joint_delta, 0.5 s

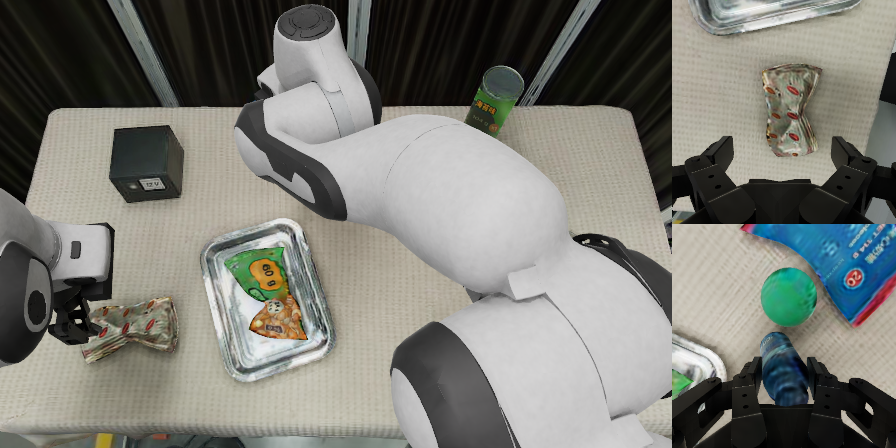R joints 21 42 6 -86 -5 129 -64, 646 60 104, 1 1 -100, 74 -68 0, 40. L joints 13 -16 3 -159 1 143 50, 360 354 165, 0 -1 -100, -98 -19 0, 85. Camera 195 -2 891, 39 2 -92, 6 -100 1

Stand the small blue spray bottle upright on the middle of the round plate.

R436375504333505534446460 L500500500500500500500499
